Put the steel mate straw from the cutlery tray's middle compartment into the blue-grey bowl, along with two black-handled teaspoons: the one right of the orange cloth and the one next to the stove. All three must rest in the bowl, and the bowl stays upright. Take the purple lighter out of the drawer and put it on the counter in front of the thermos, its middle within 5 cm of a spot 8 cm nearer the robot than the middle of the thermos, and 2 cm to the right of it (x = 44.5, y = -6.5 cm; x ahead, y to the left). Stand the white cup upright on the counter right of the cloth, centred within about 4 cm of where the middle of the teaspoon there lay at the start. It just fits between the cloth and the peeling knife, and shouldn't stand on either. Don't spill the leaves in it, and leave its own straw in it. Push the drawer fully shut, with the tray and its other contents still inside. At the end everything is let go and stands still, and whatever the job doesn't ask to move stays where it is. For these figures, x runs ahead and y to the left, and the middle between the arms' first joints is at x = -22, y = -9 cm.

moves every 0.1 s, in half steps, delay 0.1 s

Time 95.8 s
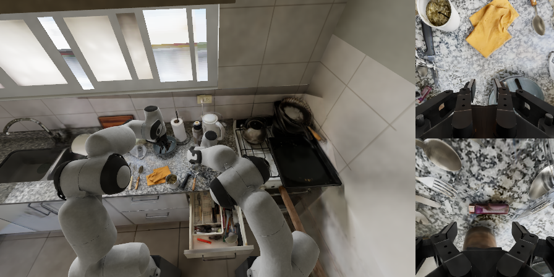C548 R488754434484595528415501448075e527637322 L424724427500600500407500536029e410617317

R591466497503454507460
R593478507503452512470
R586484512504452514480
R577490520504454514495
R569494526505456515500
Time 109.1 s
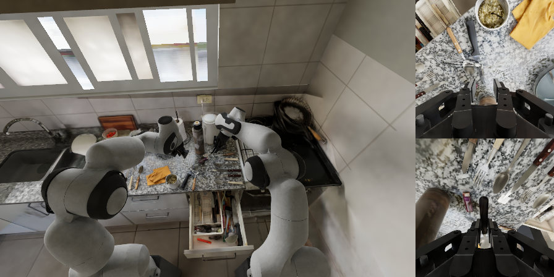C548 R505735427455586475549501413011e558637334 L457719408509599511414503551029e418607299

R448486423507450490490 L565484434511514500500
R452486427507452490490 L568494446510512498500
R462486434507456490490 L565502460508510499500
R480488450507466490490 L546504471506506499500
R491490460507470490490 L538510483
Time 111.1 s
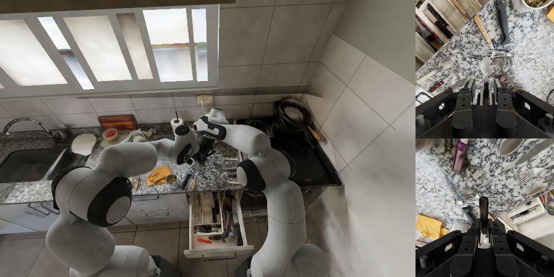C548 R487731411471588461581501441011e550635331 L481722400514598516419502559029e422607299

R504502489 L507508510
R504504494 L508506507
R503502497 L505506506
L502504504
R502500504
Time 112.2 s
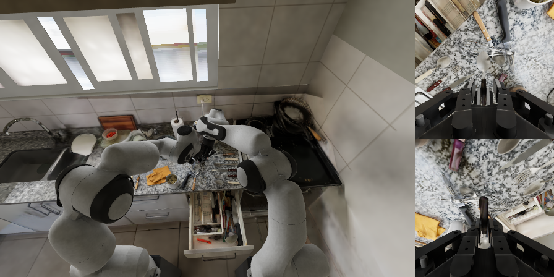C548 R488731409472588461581500442011e550634330 L482723401512598516419501558029e422608301

L497498499
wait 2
L502512499
L505526502
L505526502
L508536503
L508538503
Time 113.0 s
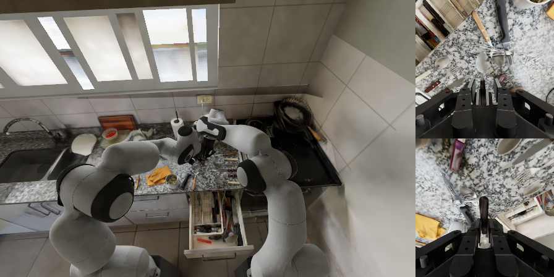C548 R488731409472588461581500442011e550634330 L482724402511598517419500558029e422609302

L508536503
L508534503
L506530504
L506528504
L506528504
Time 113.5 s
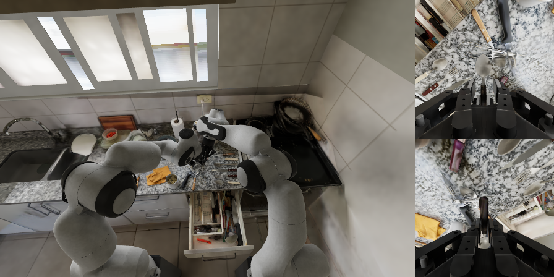C548 R488731409472588461581500442011e550634330 L482729402512598517419500558029e423610305

L506528504
L506524504
L505518502
L505512502
L503508503
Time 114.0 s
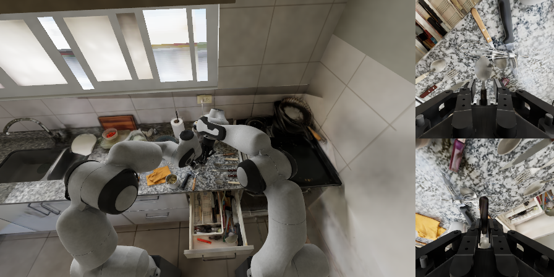C548 R488731409472588461581500442011e550634330 L483732402512598516419500558029e423611307

L503506503
L503506503499500498470
L503506503499500498470
L503506503500500500472
L503504503500500500487
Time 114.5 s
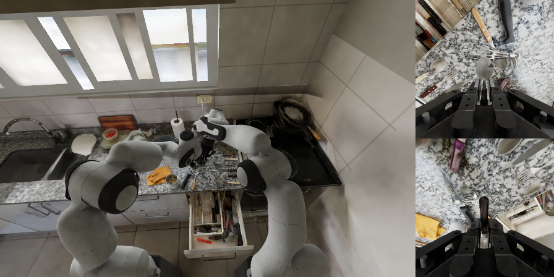C548 R488731410472588461581500442011e550634330 L483732402512598517419500558011e423612307

L501504502500500500491
L501504502500500500491
L501504502500500500491
L501504502
L501504502
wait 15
R498498496499500498517
R498498496499500498517
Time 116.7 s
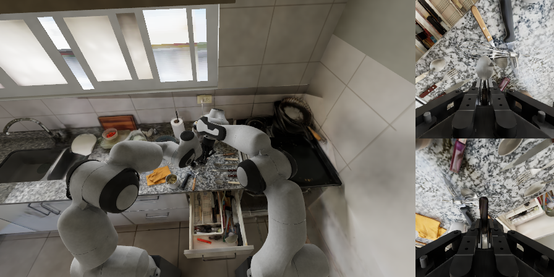C548 R488731410472588462581500442011e550634330 L483733403512598517419500558009e423612308

R498498496499500498517
R501502502502502499507
R505508506 L500490500
R507510506 L502484499
R507510506 L499482498
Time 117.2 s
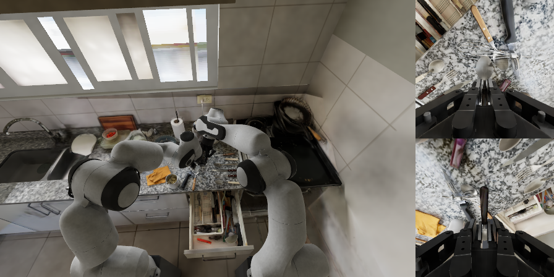C548 R487730409472587460582500443027e550634330 L483735403512598516418501558009e423613309

R507510506 L498486495
R505510502 L497488493
R502508499 L494490492
R501504497 L494492492
R501482497 L493492490
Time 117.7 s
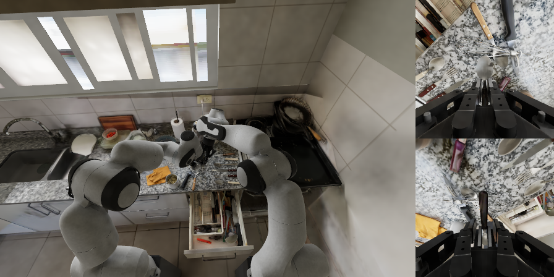C548 R488731410472588461581500442027e550634330 L484734404513598517419500558009e423613309

R504460500 L493496490
R522456481504496498500 L495498489
R542456462505492498500 L496502491
R562470437505488498500 L479506503498496501491
R575484423507484497500 L463508515497492499491
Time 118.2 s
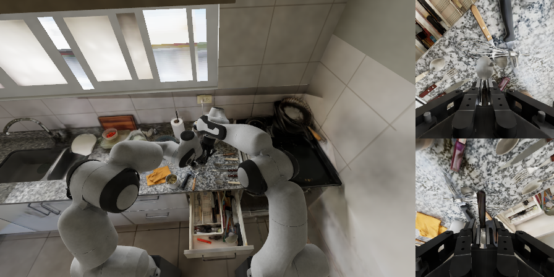C548 R490728409473589463581500442027e550631328 L483733403512598517419500558009e423612308

R579498412510480498500 L440510531499486498491
R577504407512480497500 L423512543499480498491
R568508402514478496473 L415514551499476498491
R557510398514478496473 L416516553499476498491
R545512394514478496475 L422518557500476496491
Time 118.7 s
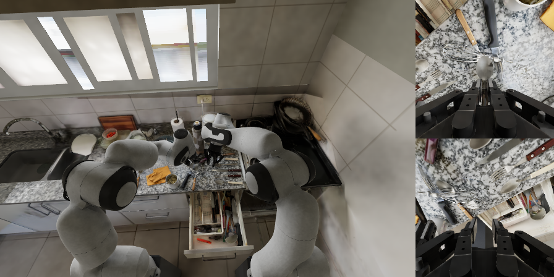C548 R500729395477591465586502448018e554619317 L471734408509598517414499551009e421612308

R536514394514478496490 L427520563500476496491
R522516394514478496500 L433524571500474496491
R512516394514480496500 L437526581500474496491
R502516396514480498500 L443532589499476494491
R497516396514478498499 L446536594499476494491
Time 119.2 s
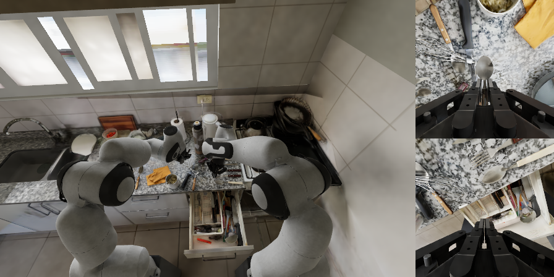C548 R505734378482593469590502456001e555611304 L455734415506598519408498538009e418613310

R494516398514478498499 L446540599499476494491
R492516398513478499499 L446542601498476495491
R490516399513480499499 L447542602498476496491
R489516402513480499499 L445540603498476496491
R489516402513480499499 L445540603498476496491
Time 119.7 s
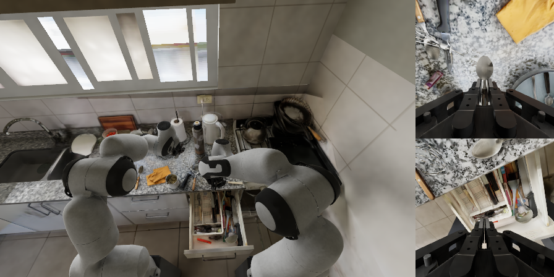C548 R503740360487596474593503464001e554606293 L444736428504598520403499525009e415618317

R489516402513478499499 L444540604498476496491
R490514404513478501499 L442540605498476496491
R490514404513478501499 L441542603498476496491
R490514404513478499499 L441542603499476498491
R490514404514478498499 L441544603499476498491
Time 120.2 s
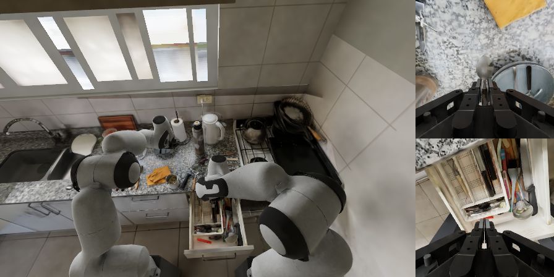C548 R501746341491597479596503473001e553604283 L431739443501598520400499510009e413626327

R488514405514478498499 L441546603500476496491
R489514406513478499499 L441548603500476496491
R489516406513480499499 L448560594500478496491
R487516407513480499499 L455572586500480496491
R487516407514480498499 L472586565500486496491
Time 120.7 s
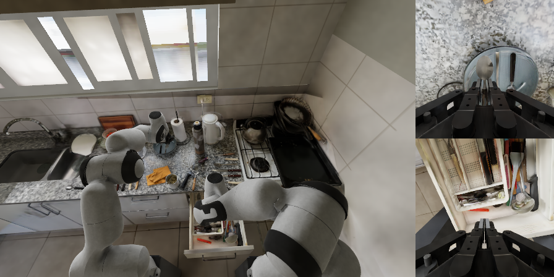C548 R499751325494598484598503482001e552602276 L420742455498598520400498498009e411635334

R487516407514482498499 L487594550500490496491
R484516406514482496499 L498592534500494496491
R484516406512482497499 L501584526500494496491
R483516407512484497499 L499570522
R483516409513484499499 L500558520
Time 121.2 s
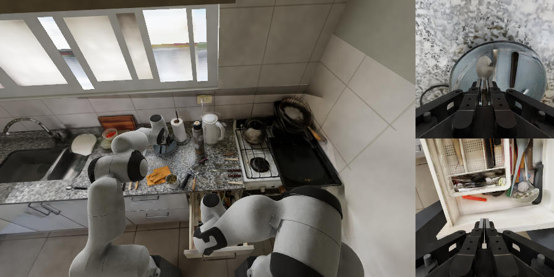C548 R498757308497599490600502492001e550602271 L418753459498598519400499494009e411644340

R483520407513484499499 L499544522
R484524406511484500499 L499534522
R484532404510482498499 L497528523
R484540404507480497499 L497528523
R483552403504484498499 L499528522504498498516
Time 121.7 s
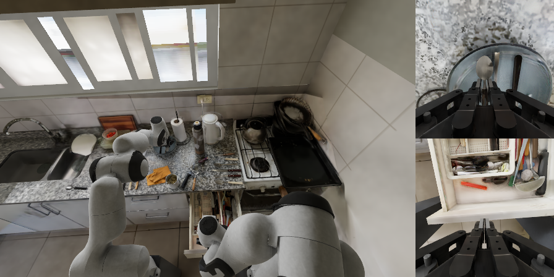C548 R496760293499600499600501499001e548603268 L418756459498598518400499493009e411646341

R482562401497488499499e420532606 L499528522504498498516
R486576401494492501499e387548601 L500528520504498498516
R490592399491492500499e348564572 L500522515502498499507
R492608409492492497499e309584528 L502514510
R497622425495492494499e274608454 L504502505
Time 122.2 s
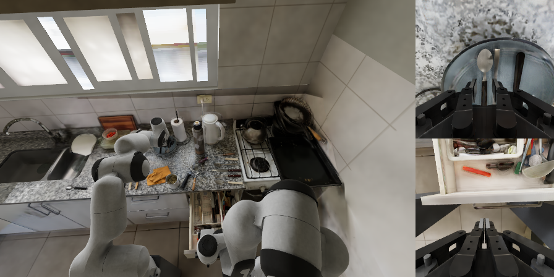C548 R495765281497600501600503502001e541605276 L417760461498598520400500493025e411649342

R502632451499492492499e257632383 L503494501
R505638476502490490499e259650349 L501492497
R505638502507488490499e279658338 L498494495
R501630522511486491499e306656346 L497496493
R499616531512484492499e346644372 L499496492
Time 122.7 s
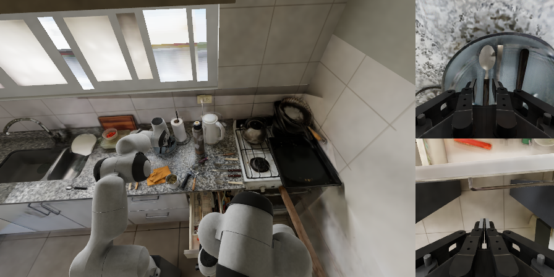C548 R495780270496600495600503499001e517618269 L418760462498598521400500492025e411650343

R496598530510484493499 L499496492
R494576525506488495499 L500496491
R491556519505492496499 L500496491
R489544514504494498499 L500496491
R490534507504494498499 L500496491
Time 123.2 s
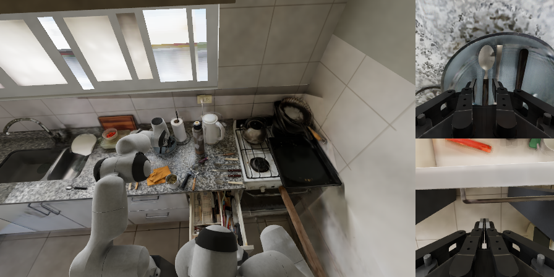C548 R496791274499600499600501502001e501632256 L418760462498598521400500492025e411650343

R493534503502492499499e477532502 L500496491
R495538502501492497499e476534504 L501496493
R498540501501490497499 L501498493
R501536502500490496499 L499498494
R498532505501490497499e479530507 L500500496
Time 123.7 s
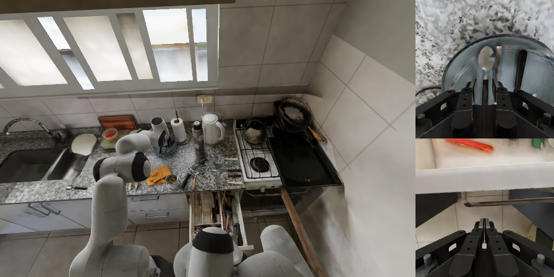C548 R495793274499600500600501501001e500635256 L418760462498598520400500492025e411649342

R495528504501490497499
R496526502499490498499
R498524501498490496499
R499522503499490498499
R497520503501492497499
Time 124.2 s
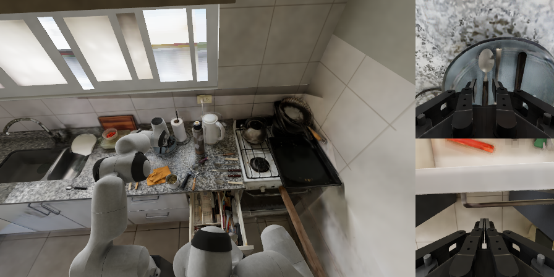C548 R495794274499600499600501503001e498636257 L418760461498598520400500492025e411649342

R497516503
R498512501
R498504501
hold
R500496500
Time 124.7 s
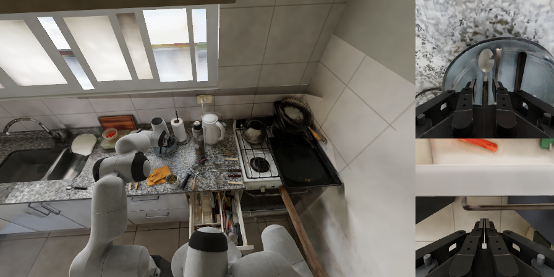C548 R494797275500600500600500506001e497639257 L418760461498598520400500492025e411648342

R500494500
R500494500
R500494500
R500494500
R500494500
R500494500
R500494500
R500494509 L499482503
R498494516 L499462503
R498494525 L498436496
R498496529 L496414491
R498496540503500501499 L490406472497500499540
R495496548e503492540 L485406452496500500540
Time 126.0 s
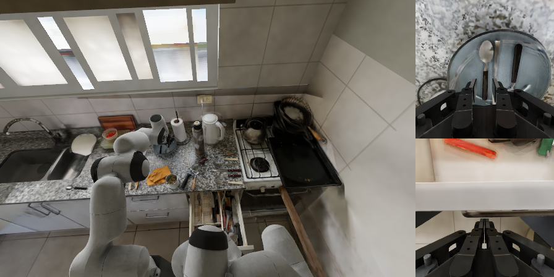C548 R495797278500600501600500505001e497639259 L418752463498598522400500492025e411645340

R495498568507498501499e500494539 L478422427496502500540
R493498591512500501499 L473436411495502498540
R493498611515502500499 L471448397495504498535
R492498620518502501499 L469454396496506500523
R491498622518502501499 L469456396497506499511
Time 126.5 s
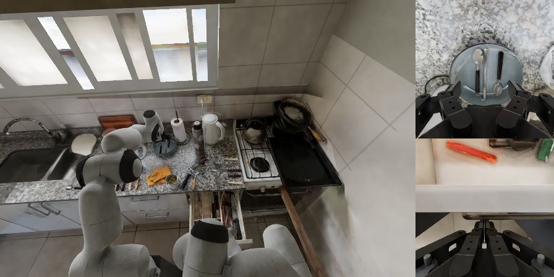C548 R494797288500600505600500506001e496639263 L413738454498598521401500490079e409632332

R492502624518502501499 L470456395497506499500
R500500500500500500499 L500500500500500500500
R500500500500500500499 L500500500
R501500487 L507510516
R501500488 L508514512
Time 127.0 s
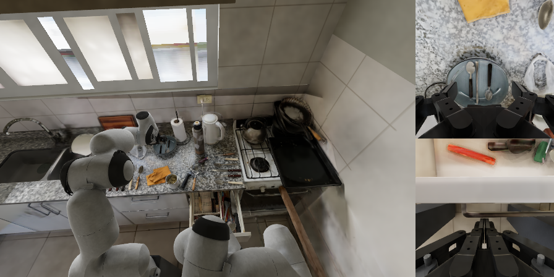C548 R494796294500600508600500506001e496638265 L408733444498598521401500489085e408623324

R500500491 L506514513
R500500491 L506512513
R501500497 L501506497
R501502502 L495500485
R501502506502500499499 L487490462
R500504511 L478478440
R498504516 L471466421
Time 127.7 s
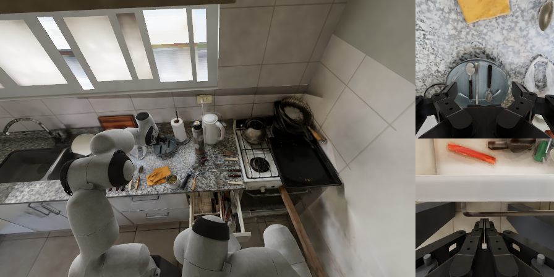C548 R494796294500600508600500506001e496638265 L408733443498598521401500489085e408622323

R498504521503500501499 L470456413
R497504519 L477460425
R497506519 L484464430
R496508521503500501499 L489472441
R497508523 L492476447500506500500
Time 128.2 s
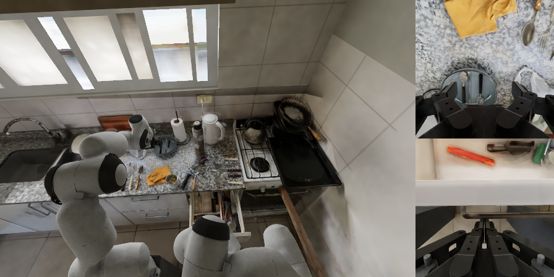C548 R494796295500600509600499505001e496638265 L403729432497598520401500487085e407616314

R497508523e495508513 L495482460500506500500
R497508523e496508515 L495484465500506500500
R497508523 L495484469499506498500
R498506521 L496484471499506498500
R498506521 L493484470500506500500
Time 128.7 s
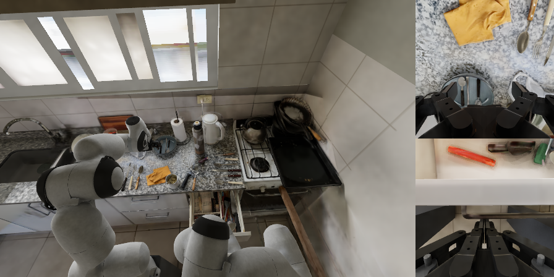C548 R494797296500600509600500506001e496639266 L401727427497598520401500487085e407613310

R499506518 L496484476500506500500
R499506513 L498484475502506499500
R500506509 L497484473502506499500
R500506504 L498484475500506500500
R501506502 L497486479500506500500
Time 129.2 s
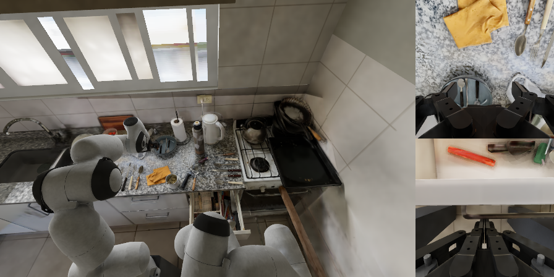C548 R494797298499600510600500505001e496639268 L400726424498598520401500487085e407611308

R500506500 L499486483500506500500
R500506500 L501488487500506500500
R500504500 L501490487500506500500
R499504498 L501490488500506500500
L501490488
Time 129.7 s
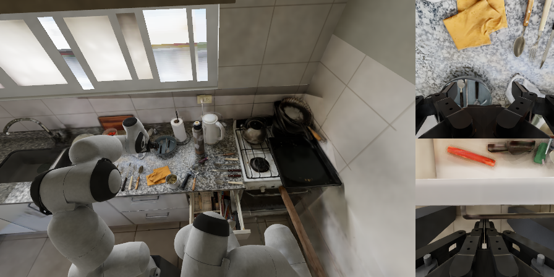C548 R494797298500600510600500505001e496639268 L400725423498598520401500488085e407611306

L500492491
L499496494
hold
R500498496
R500498496
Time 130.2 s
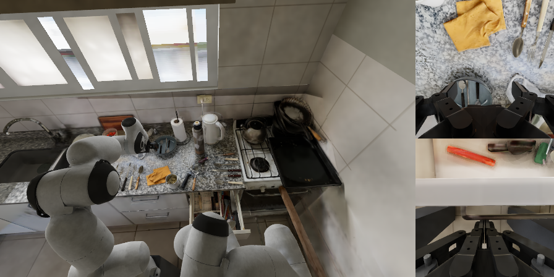C548 R494797298500599510600500505001e496640268 L400724422498598520401500489085e407610304

R500498496
R500498496
R500498496
R500498496
R500498496
R500498496
R500498496
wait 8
R502498505503500501499
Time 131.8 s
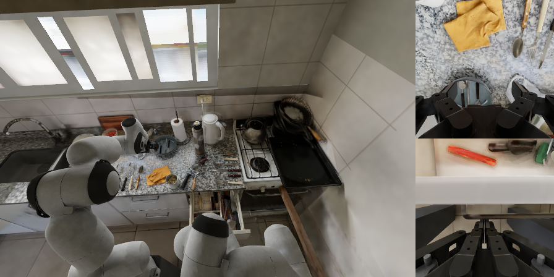C548 R493797298500599510600500505001e496640267 L400724422498598520401500489085e407610304

R501498513 L502502504
R500500524504500500499 L502502504
R500500535 L502502504
R499500551509502500499 L500500504
R498502569512502501499 L500500504
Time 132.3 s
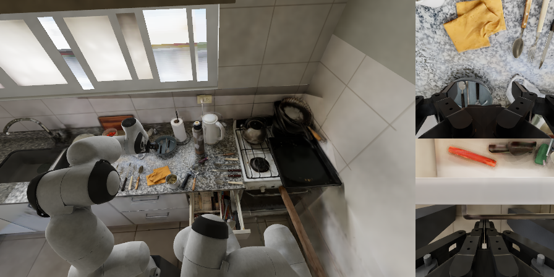C548 R493797299499599511600500506001e495640266 L400724422498598520401500489085e407610305

R497502587513500501499e493514523 L500498504
R497502600515500500499e491516528
R495502612517498499499
R497502620517498499499
R495502627517498499499
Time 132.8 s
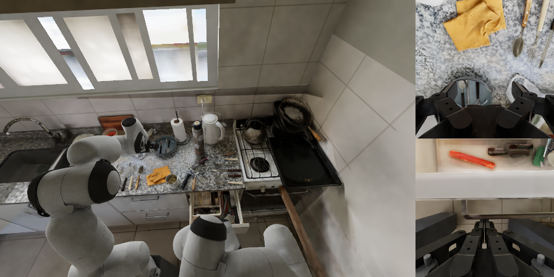C548 R493797308499598517600500505001e494642267 L400724422498598520401500489085e407610305

R495502631518498501499
R496502633518498501499
R496502633518498501499e489528553
R496502633518498501499e492526556
R497502631517498499499
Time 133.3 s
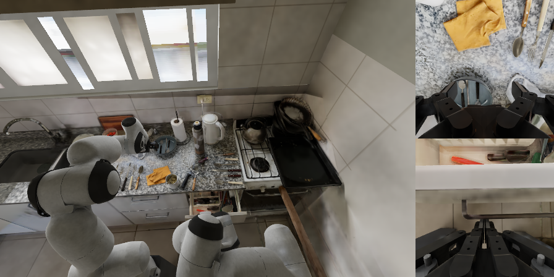C548 R492798326498596527600500505001e491647270 L400724422498598520401500489085e407610305

R496502629517498499499
R498502628517498499499
R496502629517498499499
R497502631518498501499
R497502626513498501499
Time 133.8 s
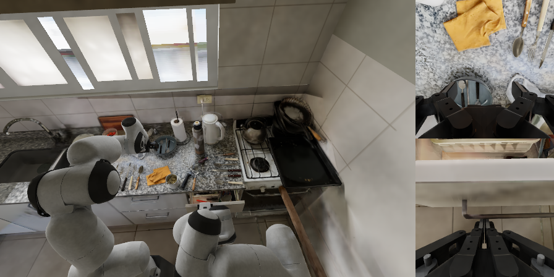C548 R491798343498593535600500505001e490652275 L400724422498598520401500489085e407610305

R499500621509498500499e512512585
R499500610e519502592
R500500603
R501500590
R500500579
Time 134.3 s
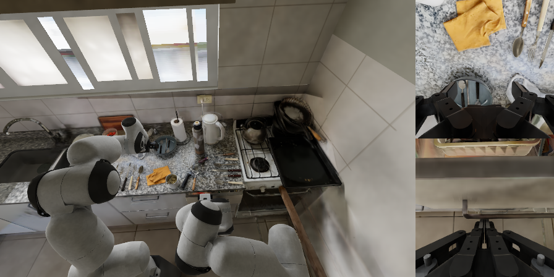C548 R490798360496592540600502505001e490655285 L400724422498598520401500489085e407610305

R502500558
R503500551
R503500545
R505500540
R505500540
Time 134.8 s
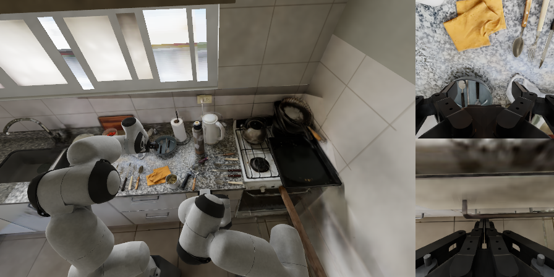C548 R489798365496591541600502504001e492655290 L400724422498598520401500489085e407610305

R504500542
R505500540
R505500540498496495499
R503500540498496495499
R503498540498496495499
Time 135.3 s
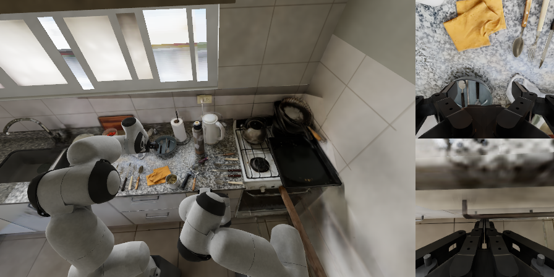C548 R489798368497591541600502504001e492656292 L400724422498598520401500489085e407610305

R504498542
R504498538
R504496533
R504496529
R505496526
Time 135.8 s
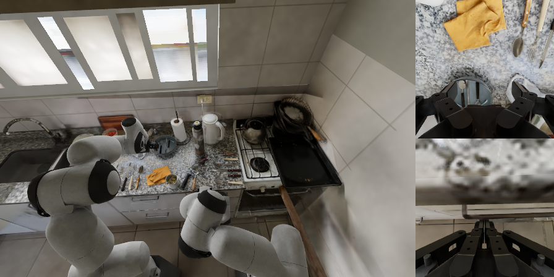C548 R489798370497591541600502504001e493656294 L400724422498598520401500489085e407610305

R504496524
R505496526
R504496524
R505494522
R506494517
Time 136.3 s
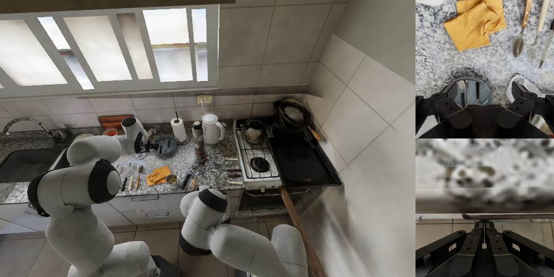C548 R489799371498591540600500506001e494655295 L400724422498598520401500489085e407610305

R505492511
R504492505
R504492505
R504492505
R504492505
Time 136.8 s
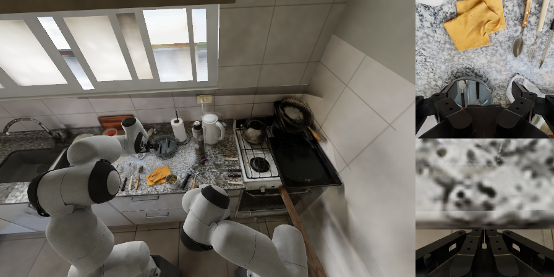C548 R489799372498592539600500506001e495654296 L400724422498598520401500489085e407610305

R504492505
R504492505
R504492505
R504492505
R504492505
R504492505
R504490485
R507490466
R507484438
R508480411
R506474386501502502540
R503470369500504504540
R503462369500504504540
